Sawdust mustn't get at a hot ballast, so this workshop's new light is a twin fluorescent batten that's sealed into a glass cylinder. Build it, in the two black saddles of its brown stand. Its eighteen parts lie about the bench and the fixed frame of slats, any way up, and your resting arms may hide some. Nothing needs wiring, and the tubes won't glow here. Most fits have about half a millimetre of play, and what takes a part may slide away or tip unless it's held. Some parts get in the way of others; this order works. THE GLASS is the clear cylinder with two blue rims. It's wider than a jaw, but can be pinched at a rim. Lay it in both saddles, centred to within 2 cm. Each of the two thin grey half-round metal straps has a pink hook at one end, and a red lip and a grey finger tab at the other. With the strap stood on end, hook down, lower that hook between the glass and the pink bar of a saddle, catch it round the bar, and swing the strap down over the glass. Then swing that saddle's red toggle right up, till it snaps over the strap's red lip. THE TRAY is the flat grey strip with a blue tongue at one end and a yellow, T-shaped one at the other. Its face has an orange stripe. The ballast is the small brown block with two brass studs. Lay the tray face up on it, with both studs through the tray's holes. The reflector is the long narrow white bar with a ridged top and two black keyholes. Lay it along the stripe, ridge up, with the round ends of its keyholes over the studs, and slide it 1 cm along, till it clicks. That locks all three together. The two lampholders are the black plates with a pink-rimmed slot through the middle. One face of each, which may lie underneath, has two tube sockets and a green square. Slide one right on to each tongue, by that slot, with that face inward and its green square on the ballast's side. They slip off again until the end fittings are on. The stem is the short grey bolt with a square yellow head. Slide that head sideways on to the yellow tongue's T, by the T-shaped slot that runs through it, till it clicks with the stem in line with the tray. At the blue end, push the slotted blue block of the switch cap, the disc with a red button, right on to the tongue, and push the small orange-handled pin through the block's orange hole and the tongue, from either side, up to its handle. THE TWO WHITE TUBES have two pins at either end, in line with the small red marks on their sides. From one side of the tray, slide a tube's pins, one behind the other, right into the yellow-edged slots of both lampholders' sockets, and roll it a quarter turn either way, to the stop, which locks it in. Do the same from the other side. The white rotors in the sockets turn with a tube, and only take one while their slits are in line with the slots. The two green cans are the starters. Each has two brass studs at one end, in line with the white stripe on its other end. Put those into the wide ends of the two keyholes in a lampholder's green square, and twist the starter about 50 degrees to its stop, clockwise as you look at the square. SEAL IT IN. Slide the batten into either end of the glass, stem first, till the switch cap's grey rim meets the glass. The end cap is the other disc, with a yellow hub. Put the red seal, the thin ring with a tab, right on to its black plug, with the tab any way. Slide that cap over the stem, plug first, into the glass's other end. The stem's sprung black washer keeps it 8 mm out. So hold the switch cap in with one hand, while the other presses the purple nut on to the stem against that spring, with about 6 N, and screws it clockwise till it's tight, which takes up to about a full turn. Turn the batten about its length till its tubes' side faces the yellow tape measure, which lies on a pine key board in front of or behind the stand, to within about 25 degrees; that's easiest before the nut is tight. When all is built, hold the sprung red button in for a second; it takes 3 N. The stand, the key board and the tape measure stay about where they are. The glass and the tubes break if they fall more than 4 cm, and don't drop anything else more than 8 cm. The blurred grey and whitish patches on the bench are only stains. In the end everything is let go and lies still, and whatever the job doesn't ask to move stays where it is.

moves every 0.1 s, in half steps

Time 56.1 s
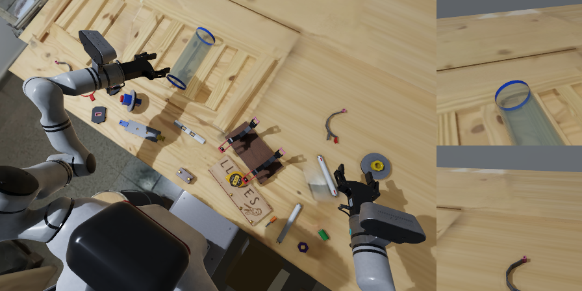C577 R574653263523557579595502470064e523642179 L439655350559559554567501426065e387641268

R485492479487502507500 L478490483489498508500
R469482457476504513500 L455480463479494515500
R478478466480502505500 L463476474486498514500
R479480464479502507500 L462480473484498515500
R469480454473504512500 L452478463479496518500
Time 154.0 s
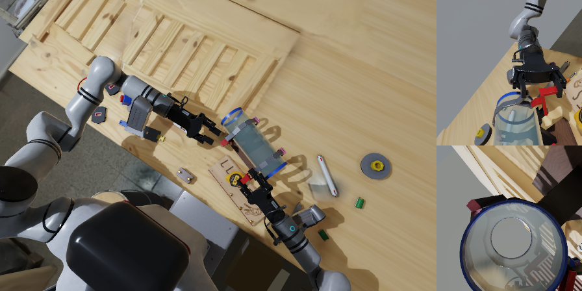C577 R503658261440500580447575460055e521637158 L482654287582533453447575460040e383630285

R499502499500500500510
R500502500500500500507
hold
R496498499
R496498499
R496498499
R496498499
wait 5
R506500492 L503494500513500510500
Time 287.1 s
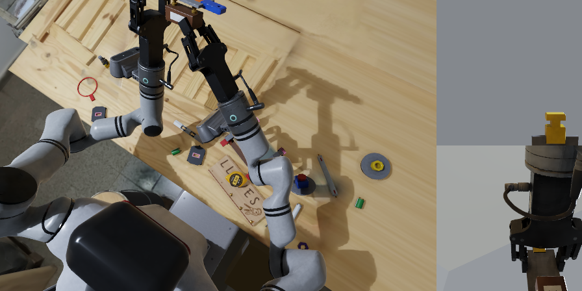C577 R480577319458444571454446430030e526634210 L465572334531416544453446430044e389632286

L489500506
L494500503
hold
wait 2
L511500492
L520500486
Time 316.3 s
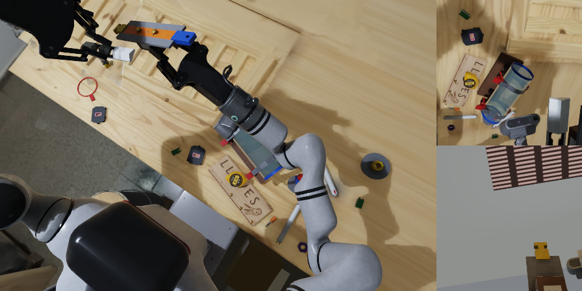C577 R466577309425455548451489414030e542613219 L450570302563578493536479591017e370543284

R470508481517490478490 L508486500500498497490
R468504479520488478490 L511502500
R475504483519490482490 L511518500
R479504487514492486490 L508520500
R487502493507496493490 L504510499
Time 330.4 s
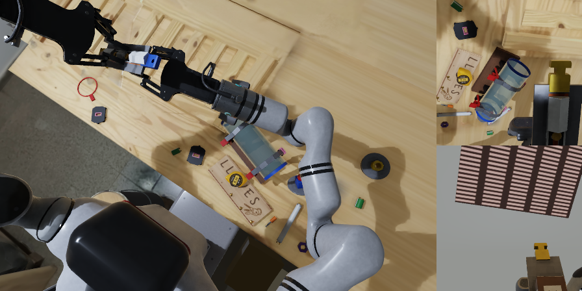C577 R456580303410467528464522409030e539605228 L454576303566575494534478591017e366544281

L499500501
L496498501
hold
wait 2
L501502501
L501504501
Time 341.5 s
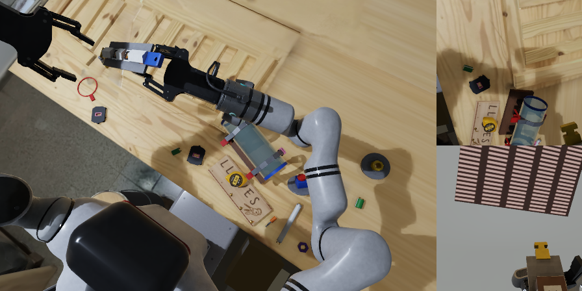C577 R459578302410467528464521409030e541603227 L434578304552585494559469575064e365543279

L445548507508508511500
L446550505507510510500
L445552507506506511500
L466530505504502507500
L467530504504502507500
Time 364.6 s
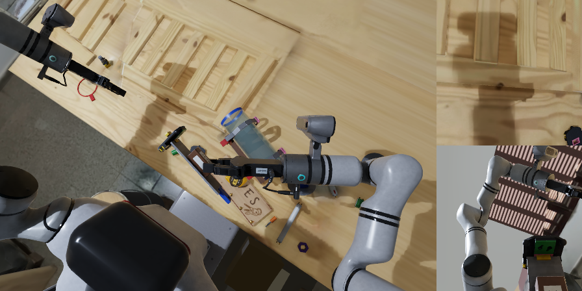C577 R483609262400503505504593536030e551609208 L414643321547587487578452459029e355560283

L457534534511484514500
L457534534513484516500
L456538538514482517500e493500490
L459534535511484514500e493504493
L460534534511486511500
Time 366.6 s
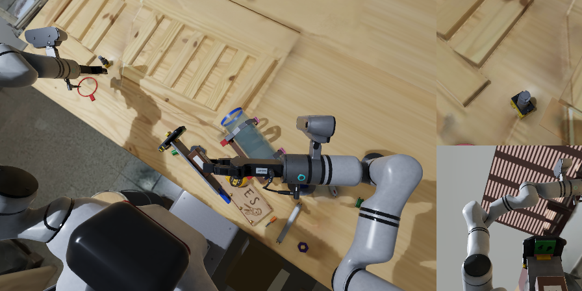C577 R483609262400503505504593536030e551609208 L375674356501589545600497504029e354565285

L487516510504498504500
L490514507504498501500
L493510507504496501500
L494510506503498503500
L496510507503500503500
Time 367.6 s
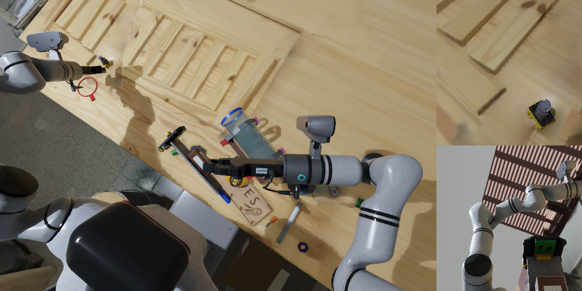C577 R483609262400503505504593536030e551609208 L371677359496587550600499508029e353570285

L504502499
L504502499
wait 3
L497496528
L492492552
L498490547
L503502534
L495508532
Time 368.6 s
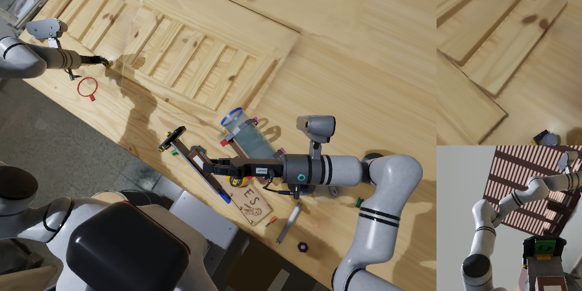C577 R483609262400503505504593536030e551609208 L369676368496587550600500507029e356573289

L500506525
L504512516
L503516514
L501518513
L501510507
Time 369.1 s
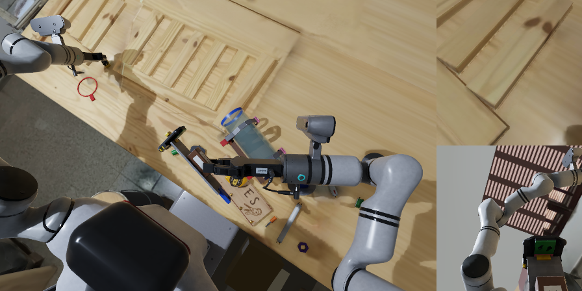C577 R483609262400503505504593536030e551609208 L369680373496587549600500508029e357578291

L503508503
L501510507
L500512508
L501512507
L504512507
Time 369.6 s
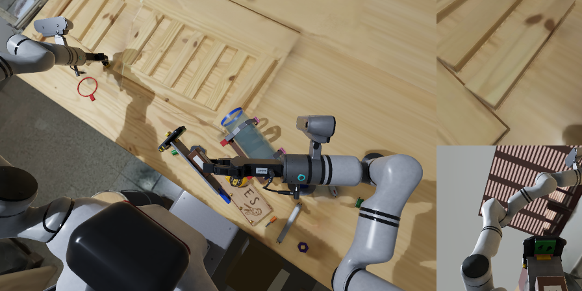C577 R483609262400503505504593536030e551609208 L368682375496587549600500508029e358581292

L503506506501500499471
L501502501500500500471
L500500500500500500484
L499500501500500500487
L499500501500500500487
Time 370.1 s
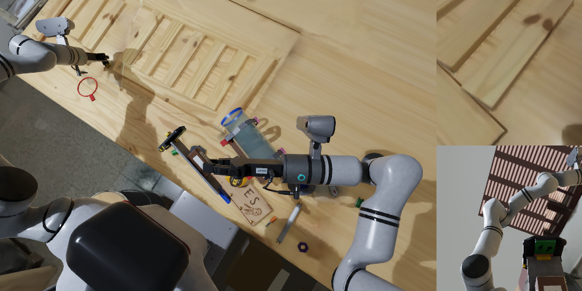C577 R483609262400503505504593536030e551609208 L369683375497587550600500507014e358582293

L500500500500498500487
hold
hold
hold
hold
R486516511506502497490 L501478499
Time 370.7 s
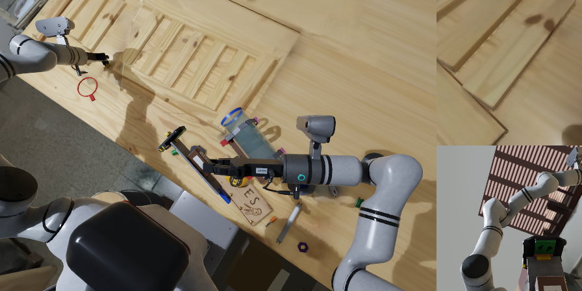C577 R482610263400503505505593537030e551610208 L369683375496587549600500508014e358581292

R470530521510502493490 L503456497
R467534521510500493490 L518446487499504490490
R470530518511500494490 L536450471495506480490
R476524515507500496490 L524464471493502484490
R477522514507500496490 L526468469493502484490
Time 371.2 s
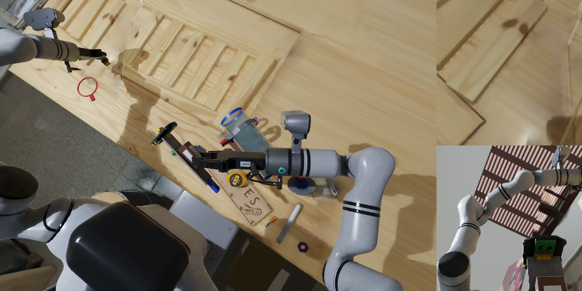C577 R475617268401508506510589545030e548612211 L376671369508589546599489504014e355573288

R476524515507500496490 L539464462492506480490
R476524515507500496490 L536464462490504479490
R476524515509500494490 L536464462490504479490
R476526515509500494490 L540464458490506479490
R474524514507500496490 L539464459490504479490
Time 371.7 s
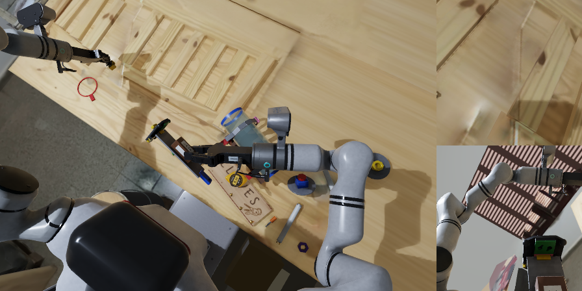C577 R469624272401512507514585552030e545614214 L388662359528588537595470498014e351569282

R476524515507500496490 L537464461489504480490
R474526517509498494490 L540462461489506480490
R474526517507500496490 L540462464490506479490
R476524515507500496490 L537464464490506479490e487506484
R476524515509500494490 L540464461489506480490
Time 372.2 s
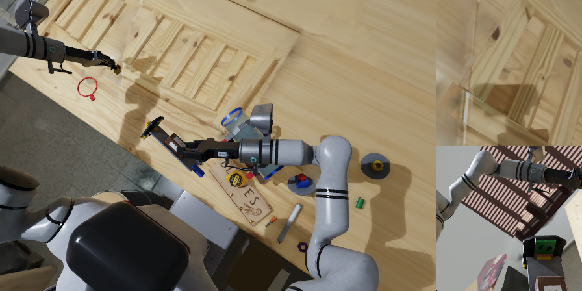C577 R464630275401515508517580557030e542616216 L399653350545585528589454496014e349568278

R476524515509500494490 L540466461489506480490
R474524514509498494490 L541464462490506482490
R474526517507498496490 L543462464489506480490
R474524517507500496490 L543462464489506480490
R474526514507500496490 L541462465490506479490
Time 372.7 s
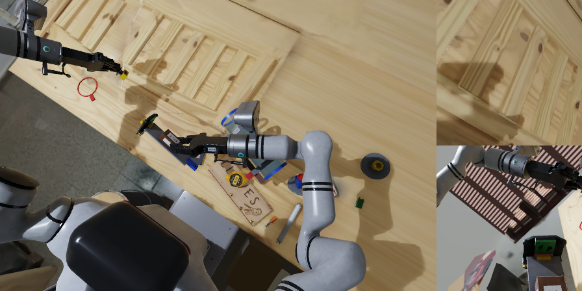C577 R457637280402520509521574564030e538618220 L411642339563577515578437495014e347568277

R474526514509498494490 L544462462490508479490
R476526515507498493490 L543462464489506480490
R486512508 L543460464489506480490
R494502503e492508500 L546460461489508480490e493522499
Re493508499 L544462462489508480490e494524500
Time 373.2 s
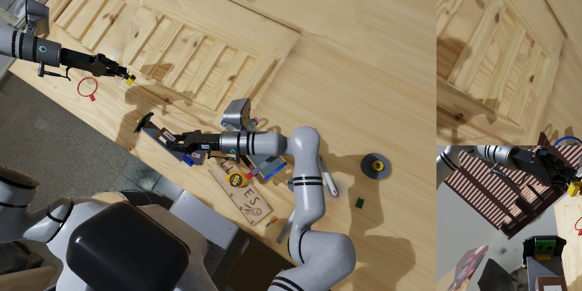C577 R454641282403523509523571567030e534619222 L423632328576565503565424498014e346571276

L543464461489508480490
L546460461489508480490
L544462465492508480490
L527476479493506487490
L520480483493504490490
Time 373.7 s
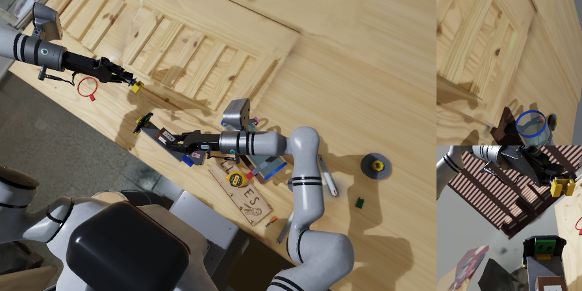C577 R453641282403523509523571567030e534619222 L432624320584553492554416501014e346575277

L521478485496504490490
L523480483496504490490
L520484486496502490490
L514486489496502493490
L510488493497502494490
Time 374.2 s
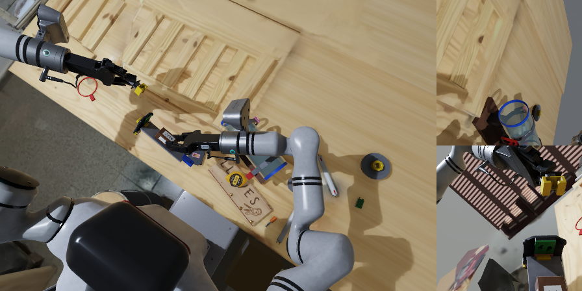C577 R453641282403523509523571567030e534619222 L436621316587548488548412502014e346576277

L511488494
L510490496499500496490
L509490494497502494490
L509490494
L507492499
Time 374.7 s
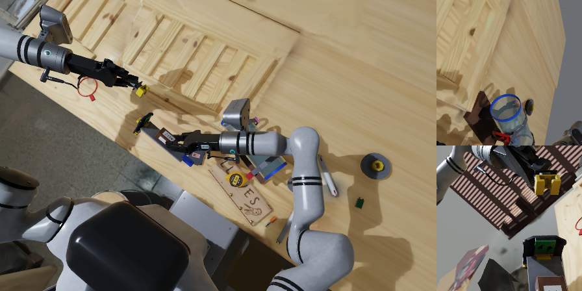C577 R453641282403523509523571567030e534619222 L439619314588544485545411503014e346577277

L503496500
hold
hold
L500498503
L500498503
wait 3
L493514487
L489530472500498497490
L492524477
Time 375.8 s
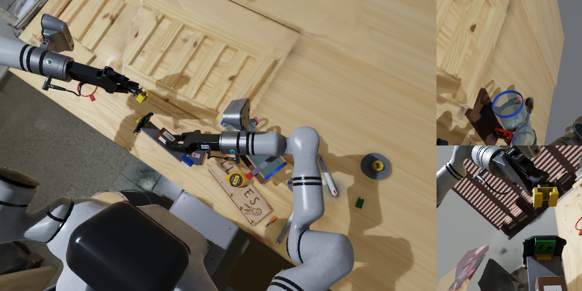C577 R453641282403523509523571567030e534619222 L438622311589543486544410503014e344578274

L490522482
L490524479
L489526477
L494514489499500499490
L496512490
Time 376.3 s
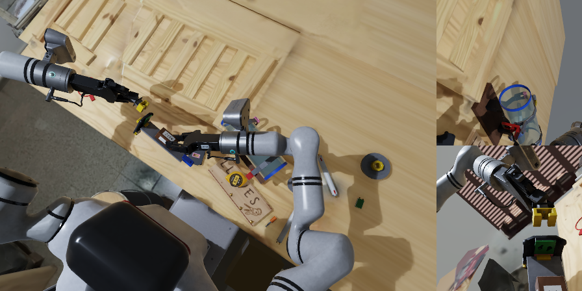C577 R453641282403523509523571567030e534619222 L436626307590542486543410503014e342580271

L493514487
L493516487
L496512490
L496512490
L496512490
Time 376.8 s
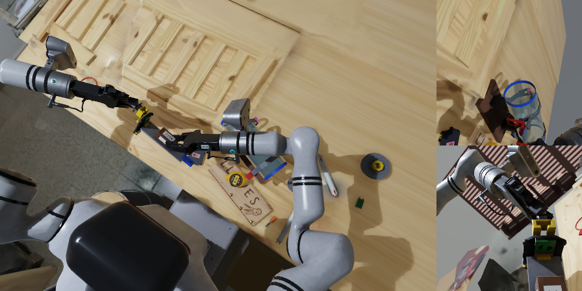C577 R453641282403523509523571567030e534619222 L435629304590542486543410504014e342581269

L496512490497498500490
L497508491
L499504496
hold
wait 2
L497506494
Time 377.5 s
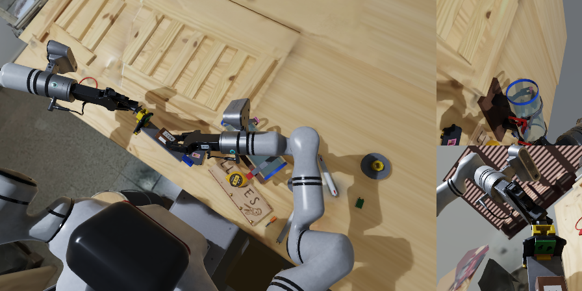C577 R453641282403523509523571567030e534619222 L434630303590542486543410505015e341582267

L494510491501500501490
L496508496
hold
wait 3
L497500500
L496502499
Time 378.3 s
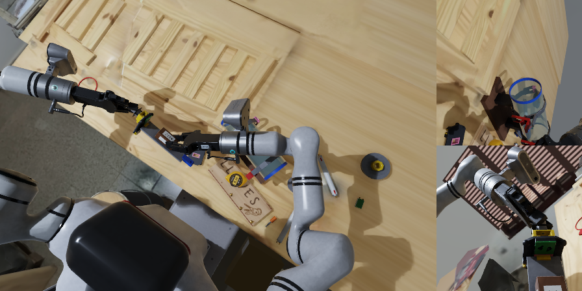C577 R453641282403523509523571567030e534619222 L433631302589543486543410504015e341582266

L494504497
L496504499
L496504499
L494504497
L494504497
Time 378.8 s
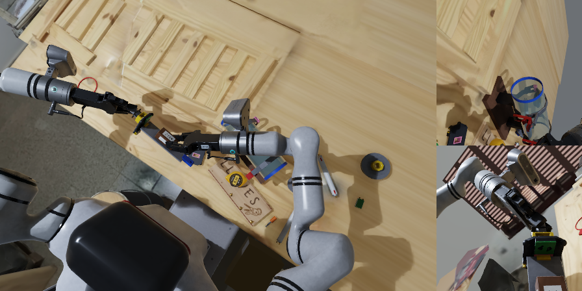C577 R453641282403523509523571567030e534619222 L433632301590542486543410504015e340582266

L496504499
L494504497
L494506497
L496506496
L496508496500498500490
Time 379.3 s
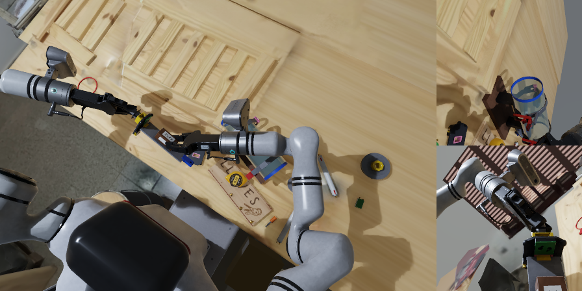C577 R453641282403523509523571567030e534619222 L432632301590542487543410504014e340583265

L496508496
L497506497
L497504497
L497504497
L497504497
L499504499
L499504499
L499504499
L499504499
L499504499
hold
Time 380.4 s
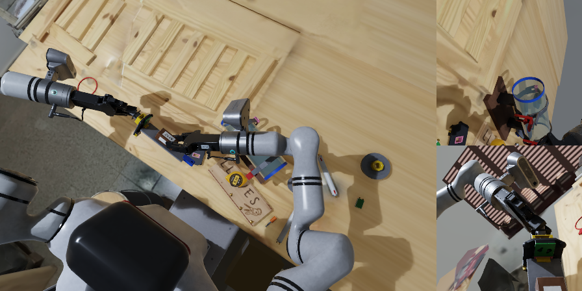C577 R453641282403523509523571567030e534619222 L432633301590542488543410505014e340583264

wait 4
L499500499
L497502497
L494504497499498499490
L494504497
L497506497499496499490
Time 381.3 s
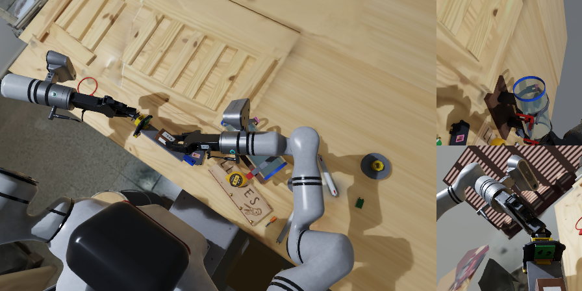C577 R453641282403523509523571567030e534619222 L431634300590541488542409506014e340584263

L499506496
L497504497
L496504499499498499490
hold
hold
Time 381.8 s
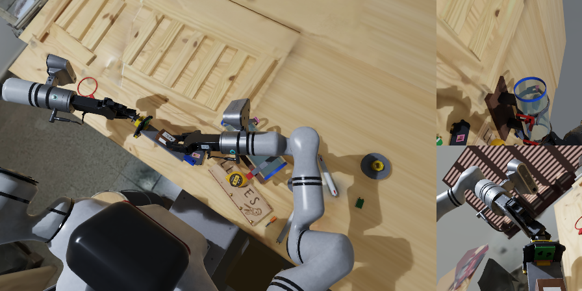C577 R454641282403523509523571567029e534619222 L431635299591540489541409507014e339585262

hold
hold
L499500499
L497502497
L497502497
L500504497
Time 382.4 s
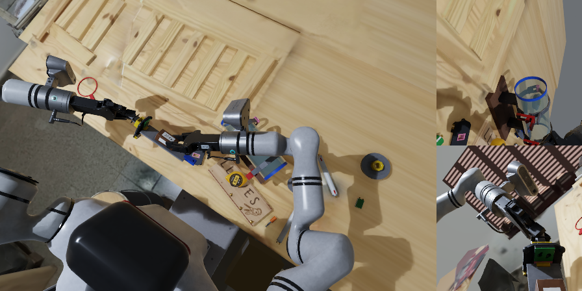C577 R453641282403523509523571567030e534619222 L430635299591540489541409507014e339585261

L500504497
L500506497500498500490
L500504497
hold
hold
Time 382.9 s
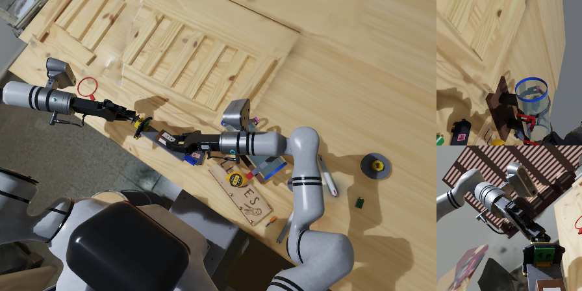C577 R454641282403523509523571567029e534619222 L430636299591540490541409508014e339585260

hold
L500502497
L499502496
L497504497
L496504496499500499490
L496504496
L496506496499498501490
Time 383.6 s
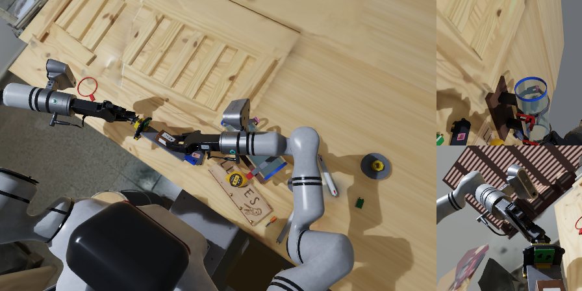C577 R454641282403523509523571567030e534619222 L430636298592539491540409509014e339586259

L497504497
L499504499
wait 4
L497504497
L497504497
L496504496500498500490
L496506496
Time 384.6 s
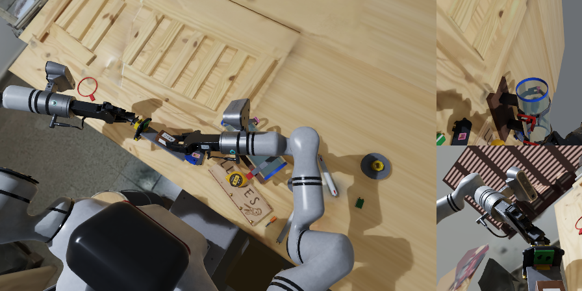C577 R453641282403523509523571567030e534619222 L429637298592539492540409509014e338585258

L497506497499498499490
L497506497500498497490
L497504497
L499504499
hold
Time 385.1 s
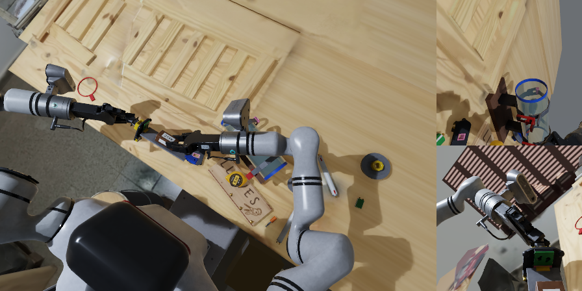C577 R454641282403523509523571567029e534619222 L429637297592538493538408510015e338587257

hold
L497504497
L496504496
L494506494
L500500500
L500500500
hold
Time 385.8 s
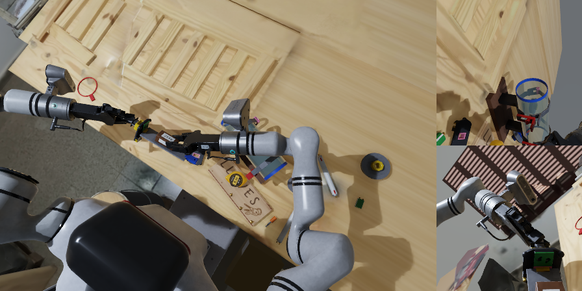C577 R453641282403523509523571567030e534619222 L429637297592537493538408510015e338587256

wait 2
L499502499
L497504497
L496504496
L496506496499498499490
L497506494497496497490
L497508494
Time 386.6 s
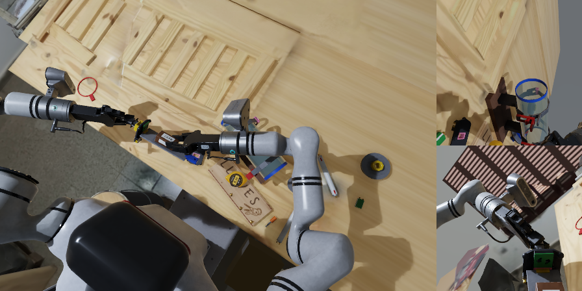C577 R453641282403523509523571567030e534619222 L429638297593536494537408511015e338587255

L499506496
L500504497
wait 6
L500502497500498497490
L501500499500496494490
L500498500499496493490
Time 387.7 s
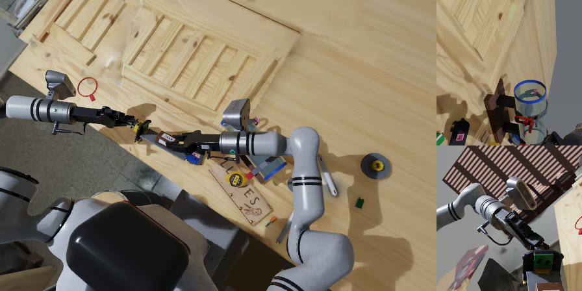C577 R454641282403523509523571567029e534619222 L428638296594534496534407512015e338589253

L501496501497498491490
L501494501497496491490
L503492503497496491490
L504492501497498494490
L504492501
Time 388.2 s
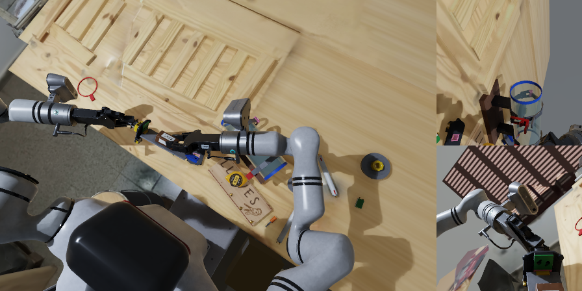C577 R454641282403523509523571567029e534619222 L428639296595531497531406514015e338592252

L504492501
L504492501
L504492501
L504492501
L504492501
L504494501
L501492501
L501492501
L500490503
L497490503
L500492503
R501504499 L500494503
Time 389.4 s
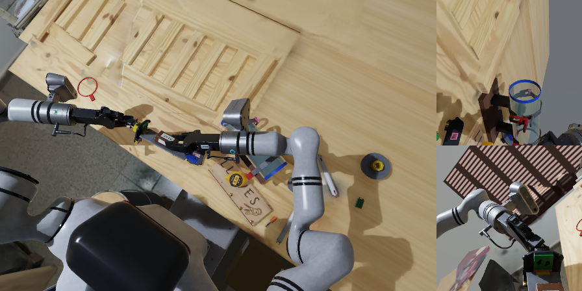C577 R453640282403522509522571567029e534619222 L428638296595530496530406514015e338591253

R501504499 L501494504
R501504499 L501494504
R503504500 L501494504
R503504500 L501494504
L501494504
L500494503
L500496503
hold
hold
hold
hold
L501500501
L503500503
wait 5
L499502499
L497504497
L497506494
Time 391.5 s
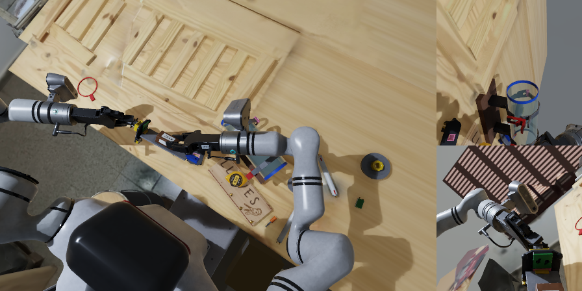C577 R454641282403523509523571567030e534619222 L428638296596529497529405514014e338592252

L496506496
L494508494
L494508494
L494506494
L496506496
